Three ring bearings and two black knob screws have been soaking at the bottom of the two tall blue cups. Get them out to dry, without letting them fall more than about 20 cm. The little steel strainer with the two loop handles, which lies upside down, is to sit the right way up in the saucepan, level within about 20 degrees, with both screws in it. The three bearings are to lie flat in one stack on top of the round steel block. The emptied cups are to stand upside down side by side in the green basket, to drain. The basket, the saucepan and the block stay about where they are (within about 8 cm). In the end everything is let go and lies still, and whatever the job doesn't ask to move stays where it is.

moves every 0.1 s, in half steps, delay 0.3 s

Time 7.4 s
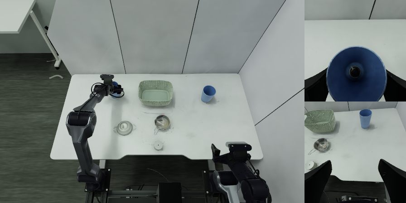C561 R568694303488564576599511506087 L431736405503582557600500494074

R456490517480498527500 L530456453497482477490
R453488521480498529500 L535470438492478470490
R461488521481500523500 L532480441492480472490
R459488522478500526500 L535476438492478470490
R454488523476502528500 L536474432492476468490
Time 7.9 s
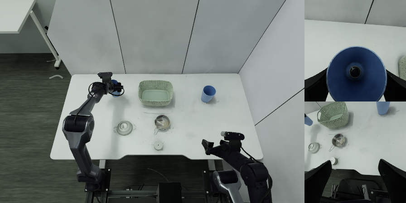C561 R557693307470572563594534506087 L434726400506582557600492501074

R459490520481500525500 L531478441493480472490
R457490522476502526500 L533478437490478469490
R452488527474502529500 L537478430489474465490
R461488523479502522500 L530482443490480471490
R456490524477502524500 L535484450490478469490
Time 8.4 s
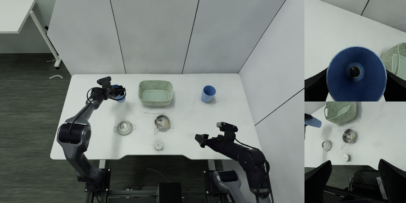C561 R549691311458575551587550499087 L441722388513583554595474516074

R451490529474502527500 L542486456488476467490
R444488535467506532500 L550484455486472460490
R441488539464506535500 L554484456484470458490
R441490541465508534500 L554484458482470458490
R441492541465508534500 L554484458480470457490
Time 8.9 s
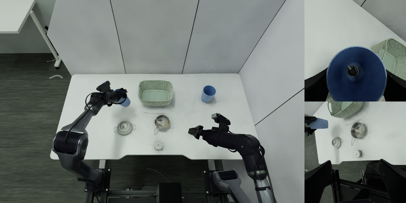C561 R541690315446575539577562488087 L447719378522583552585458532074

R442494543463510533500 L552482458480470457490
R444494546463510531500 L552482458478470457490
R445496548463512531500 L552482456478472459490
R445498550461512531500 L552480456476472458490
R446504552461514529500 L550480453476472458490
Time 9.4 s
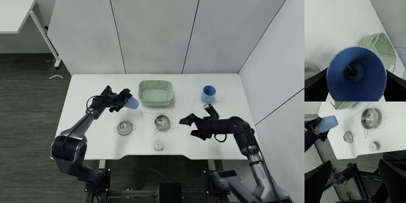C561 R531689322433570525562571468087 L457716372532581549565443551074

R446504552461514529500 L550480453474474458490
R448508553460514526500 L549480453474474460490
R450510553460514526500 L549478453472474459490
R452514555460516526500 L547476452472474459490
R452518555460516526500 L547476452470476459490
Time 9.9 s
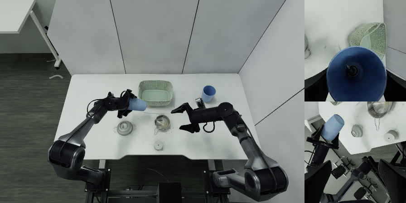C561 R520691333421560512543569441087 L468712364545577545535438571074

R454522556460518524500 L542478456473480464490
R456524554461516523500 L537480459474482468490
R468516538472512517500 L525486468482488478490
R472516535475510513500 L515492479488494487490
R475516532477510514500 L507496485493498493490
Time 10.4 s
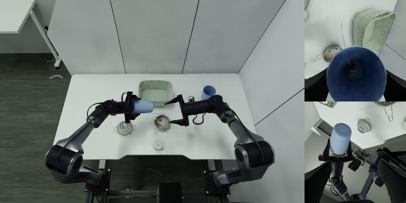C561 R511696344413549507524554420087 L476708357556572541507446584074

R475518532477510514500 L504498489495500495490
R478516526481508512500 L504498489
R481512521484508509500 L504498489
R484508517486506507500 L502498490
R487508516489506506500 L501498494
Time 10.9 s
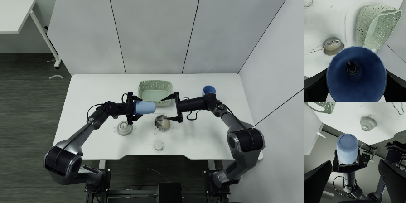C561 R506701351410542506514541410087 L478707355559570540500451587074

R489508516489504506500
R489508516491504506500
R487508516491504506500
R490504510493504507500
R493500507495502505500
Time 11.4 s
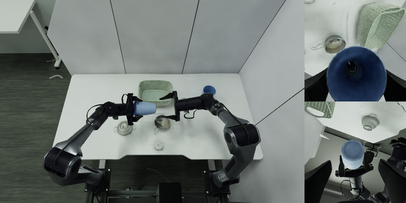C561 R504704354409540506509534406087 L479706354560570539500452588074

R495498503
R496498501
R496498501
R496498501
R496498501
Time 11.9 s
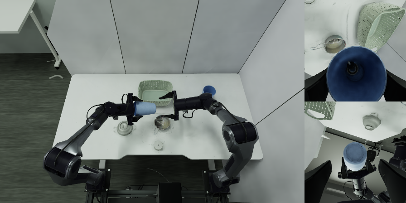C561 R503705355408538507506532406087 L479706354560570539500452588074

R496498499
hold
hold
hold
hold
R478506499
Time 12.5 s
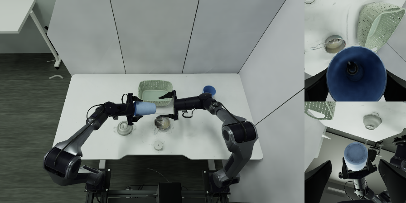C561 R503705356408538507506532405087 L479706354560570539500452588074

R463512501
R455514501
R472512507
R478512508
R480512508
R480512508
R482510507
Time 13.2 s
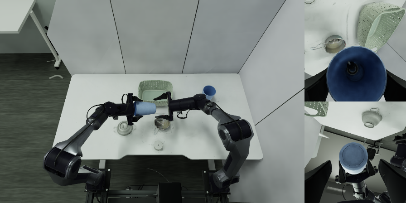C561 R496706354407537505507530405087 L479706354560570539500452588074

R484510507
R486510507
R486510507
R488508508
R493506507
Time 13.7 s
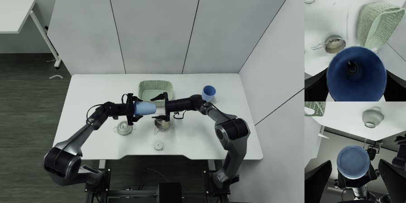C561 R492708355407537505507529405087 L479706354560570539500452588074

R498504508
R501504506
R503504507
R503504507
R503504507
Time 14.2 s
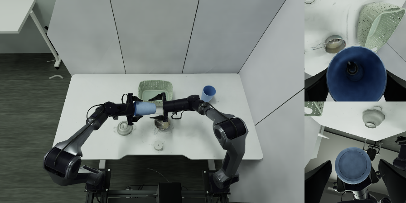C561 R490709355407537505507530405087 L479706354560570539500452588074

R501504504
R501502504
hold
hold
R500500500500500500460
R500500500500500500460
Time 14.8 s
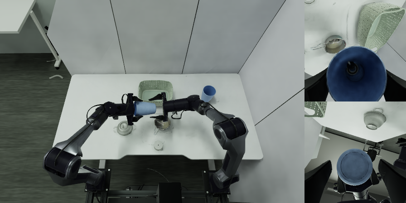C561 R490709356408538506506531405087 L479706354560570539500452588074

R500500500500500500460
R500500500500500500460
R500500500500500500460
R500500500500500500460
hold
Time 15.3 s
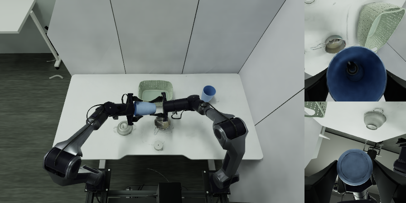C561 R490709356408538506506531405061 L479706354560570539500452588074

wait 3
L498498500500500500527
L498496500500500500527
L480478486500500502522
L464462476
R510496500 L454474466498506512500
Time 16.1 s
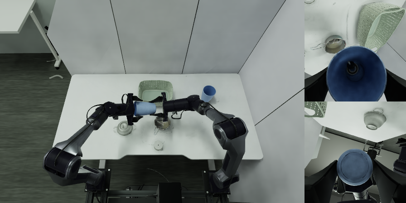C561 R490710356408538506506531405061 L479706354560570539500452588087

R520496502 L452496464498512520500
R544508507503504496490 L463526470496516530500
R567520512505506495490 L472548476495516534500
R573524511507506493490 L479554483496514532500
R578526510509506494490 L482554486496516530500
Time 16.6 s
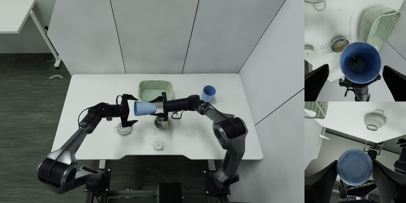C561 R490710356408538507506531405061 L473701349559572537503452588099

R578528508509506494490 L483560484494516531500
R580530506509506494490 L483562484494518531500
R559520502507504495490 L486550487495514525500
R558520496507504495490 L484548489495514524500
R565524493507504495490 L482550488497514526500
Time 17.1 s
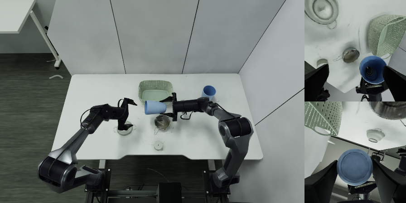C561 R506717361411542515500535406061 L468709345546583531523455587099

R579532494507506495490 L479554485496518530500
R560520494505504497490 L482544488497514524500
R560522488505504495490 L481542492497514524500
R563526482505504495490 L481542492497514526500
R576534479506506493490 L479546492498518530500
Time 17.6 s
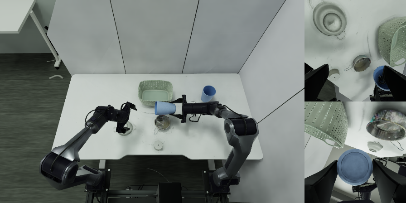C561 R519723362414545523496539408061 L465716343535590526537461584099

R557522481505504495490 L481540492497514524500
R556522477505504497490 L479538492497514524500
R561524470507506495490 L479538492499516526500
R574530466507508495490 L477542493498520530500
R555520472505504497490 L479536494499516524500
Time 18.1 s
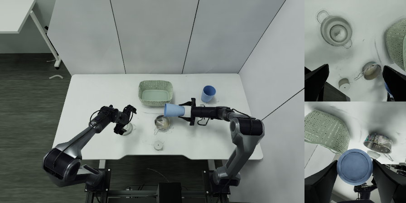C561 R532729361417548529493543410061 L462721342525594524550467580099

R553518470507506497490 L478534496499516524500
R555520460507506497490 L478532496499516526500
R565526450507508495490 L478534498500520529500
R549518461505506497490 L480530496499516522500
R544518456505506495490 L476532497500520529500
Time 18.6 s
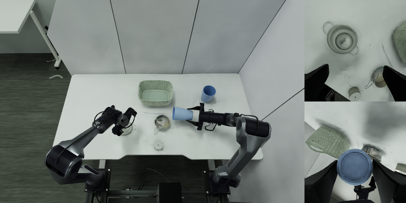C561 R545735357422550536489547412061 L459726341513596523562474574099

R545524448506506491490 L473536501501524535500
R532518455504504493490 L478530499500520529500
R516516471501502484490 L477528503502524529500
R501516484499500475490 L476528505503528533500
R502510488498500471490 L478528508505530536500
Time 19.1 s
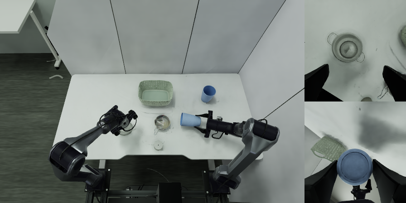C561 R556740349427552543486551415061 L456730341501597524575483564099

R504506489495500473490 L480526508505528534500
R510496490495500474490 L485520505503518523500
R515492487495500476490 L489514502501510515500
R518490483494498478490 L492512498498504508500
R520490484494498478490 L494512499499504506500
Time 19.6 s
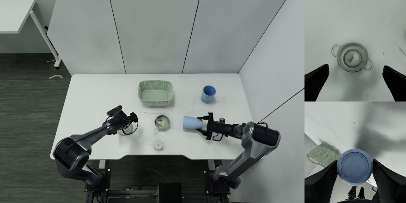C561 R559742348438564544494553415061 L453733343488595529587496550099

R521488486494498478490 L495512497499504506500
R525488489495498476490 L494512499499504506500
R528486493495500476490 L496508499
R530486494497500477490 L500504500
R528484493497500475490
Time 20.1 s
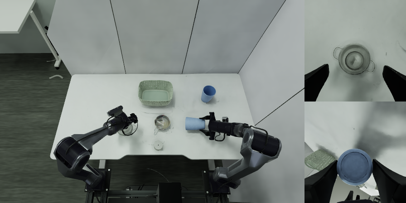C561 R563741346448574542502550413061 L452734343485594530588499548099

R528484493497498473490
R526482493496500469490
R526480495495500466490
R521466498497500467490
R518458500496500469490
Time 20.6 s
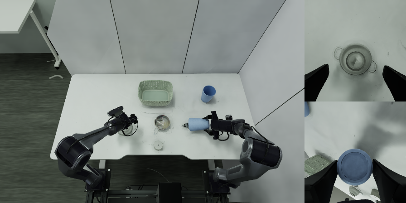C561 R567738345459582540509547412061 L451735343484594530588500547099

R514464501499502475490
R512468500500502482490
R509470498500500488490
R506470499500500490490
R505474497500500492490
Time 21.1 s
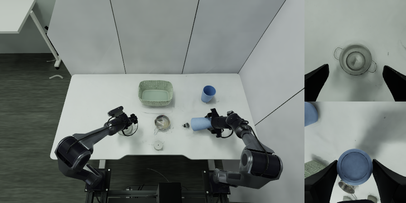C561 R571732345477590536519541411061 L451735343484594530588500547099

R504476499500500492490
R506476499502500492490
R506476499502500492490
R506478499502500492490
R506484499501500494490
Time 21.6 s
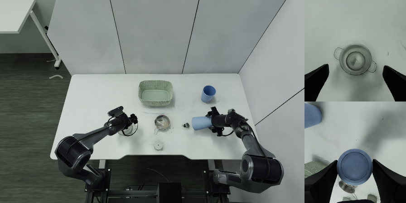C561 R571727344481592535521539410061 L451735343484594530588500547099

R504490499
R504494499
R504494501
R504494501
R504494501
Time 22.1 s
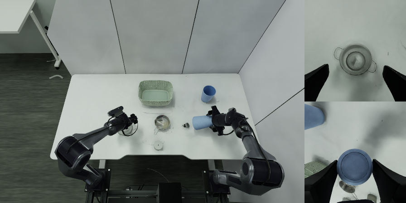C561 R571725344483592535521538410061 L451735343484594530588500547099

R504494501
R502496500
hold
hold
hold
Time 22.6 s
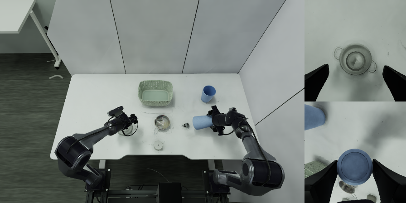C561 R571724344484592536522539410061 L451735343484594530588500547099

R494490521503492496490
R487478542506482491490
R479470563509474487490
R476472569509470486490
R478482557507472487490
R474482556507472487490
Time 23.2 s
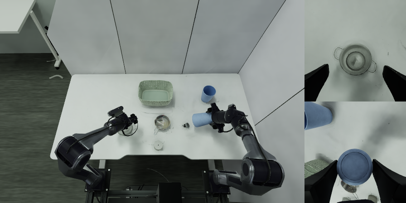C561 R570721349485591538528541413061 L451735343484594530588500547099

R469480561507470485490
R470482555507472487490
R468482557507472485490
R464480558507470485490
R464484554507472485490
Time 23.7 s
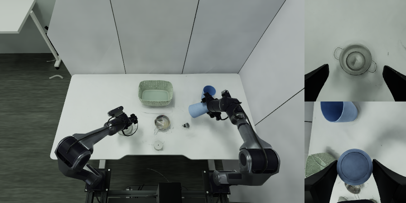C561 R565714362485589542547544424061 L451735343484594530588500547099

R460482555509472486490
R456482556510472484490
R459484551509474486490
R455482552511472486490
R450482553511472484490
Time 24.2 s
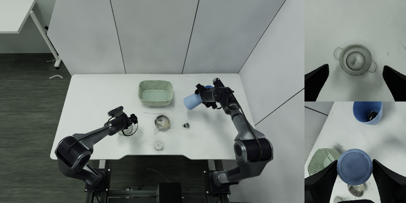C561 R557708374485587546564544437061 L451735343484594530588500547099

R451484549511474484490
R447486548511472484490
R441486547512472482490
R446488542510474484490
R439496540510472482490
